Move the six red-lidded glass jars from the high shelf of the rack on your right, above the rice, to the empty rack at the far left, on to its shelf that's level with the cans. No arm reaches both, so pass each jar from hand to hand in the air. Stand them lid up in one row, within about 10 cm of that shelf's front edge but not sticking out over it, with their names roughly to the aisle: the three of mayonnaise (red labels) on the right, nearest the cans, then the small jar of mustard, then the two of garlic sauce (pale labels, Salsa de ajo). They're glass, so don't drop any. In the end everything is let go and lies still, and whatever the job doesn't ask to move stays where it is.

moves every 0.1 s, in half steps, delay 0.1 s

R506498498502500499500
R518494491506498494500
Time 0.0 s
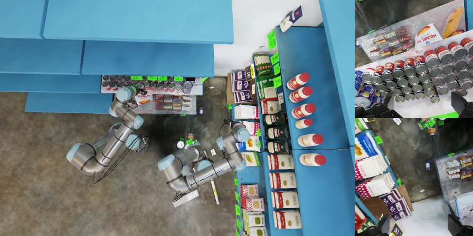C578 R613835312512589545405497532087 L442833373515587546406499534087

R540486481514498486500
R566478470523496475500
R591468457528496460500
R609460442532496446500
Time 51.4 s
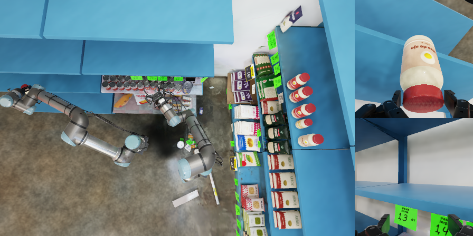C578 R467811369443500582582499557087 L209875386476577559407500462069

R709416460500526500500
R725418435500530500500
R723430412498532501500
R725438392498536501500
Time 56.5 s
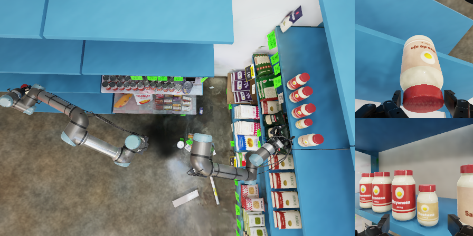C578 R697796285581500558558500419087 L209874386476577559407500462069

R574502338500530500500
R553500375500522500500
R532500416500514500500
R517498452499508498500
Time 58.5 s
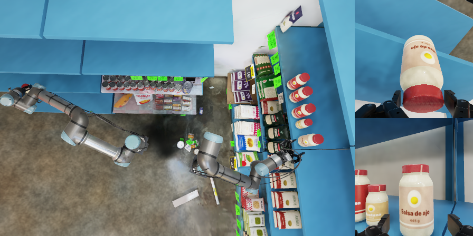C578 R709796265588500547547499412087 L209876388476577559407500462069

R540500522 L496520542
R540500522 L496518544
R540500522 L499514545
R540500522 L500510547
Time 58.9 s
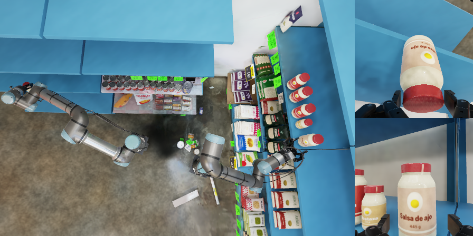C578 R714796268588500547547499412087 L208879393476577559407500462069

R540500522 L500508547
R540500522 L500508547
R539502520 L500506547
R541502519 L500506547
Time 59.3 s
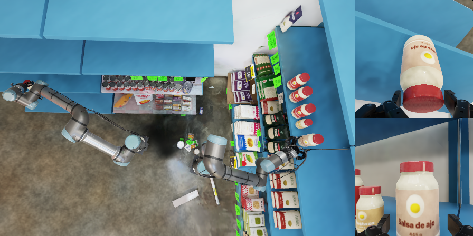C578 R719796271588500547547499412087 L208880399476577559407500462069

R539502520 L500506549
R536500519 L502506548
R534500518 L502508546
R531500516 L501510544
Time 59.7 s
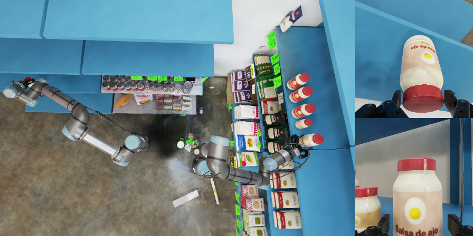C578 R723796273588500547547499412087 L208880404476577559407500462069

R523500511500500500460 L500514536
R515500507500500500460 L501518527
R508500504500500500460 L500518517
R505502502 L501520510
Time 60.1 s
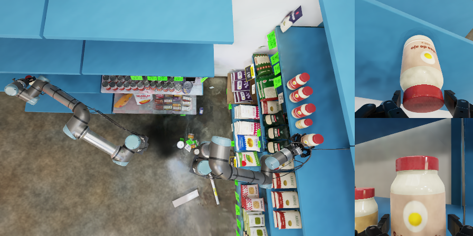C578 R726796274588500547547499412078 L208882408476577559407500462069

R503502501500500500460 L500514506
R503502501500500500460 L499510504
R497492499500500500460 L501506502500500500514
R492482496501500502460 L501502502502500499511
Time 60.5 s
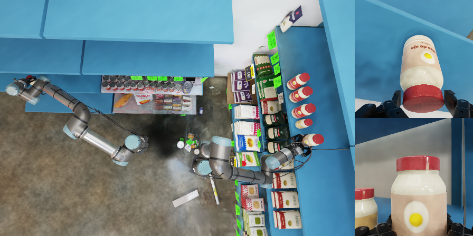C578 R726796275588500547547499412070 L208884409476577559407500462069

R484476491 L501502502502500499511
R474472486 L501500502502500499511
R467468484 L502492495500500500509
R462468482 L504486488
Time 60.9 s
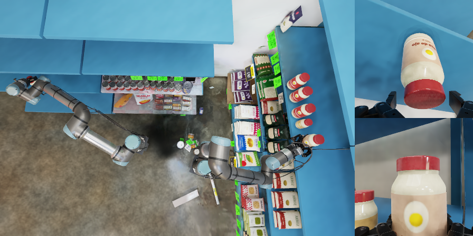C578 R725794274588501547547500412070 L209884409476577560407500462081

R462472482 L506478481
R459472481 L508472476
R459472481 L510468473
R459474481 L509468471
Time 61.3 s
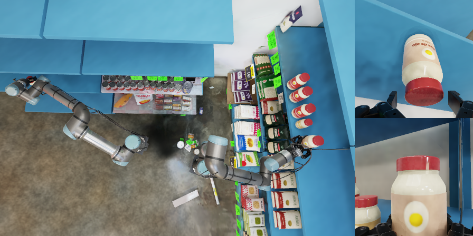C578 R721790271588501547547500412070 L209881407476577559408500462080

R459474481 L508468469
R459474481 L506470468
R459474481 L504472464
R460474482 L502474463
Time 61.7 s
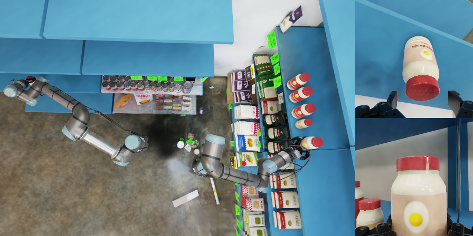C578 R717788269588501547547500412070 L210878404476577559408500462080

R467480486 L500480470
R470480487 L501482472
R472482487 L499484473
R473484489 L499486475
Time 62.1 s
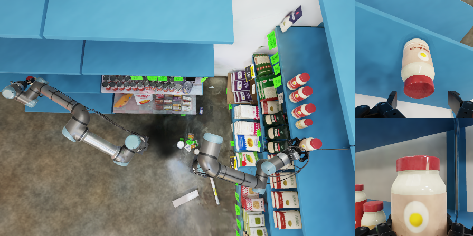C578 R713785267588500547547500412070 L210875400476577559408500462080

R474484488 L499486475500500500507
R475484490 L499488475500500500507
R475484490 L500488477500500500507
R478486491 L499490479500500500507
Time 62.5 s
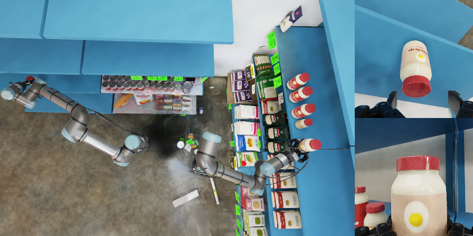C578 R710783265588500547547500412070 L210873397476577560408500462085

R478488491 L500490481
R480488492 L500490483
R483490493 L500490483
R483490493 L499492485
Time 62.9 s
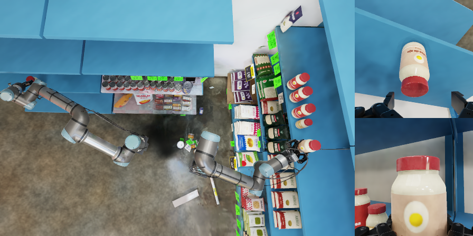C578 R708782264588500547547500412070 L210872396476576560408500462087

R485492495 L499492485
R485492495 L500494487
R488494496 L500496489
R488494496 L501498491
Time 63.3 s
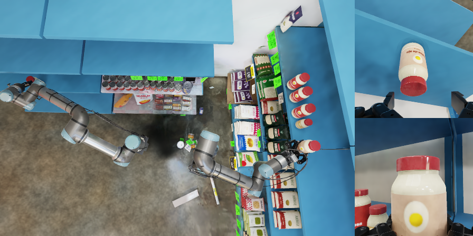C578 R707781264588500547547500412070 L210871394476576560408500462087

R489494498 L500498494
R489494498 L501500496
R489494498
R490494497
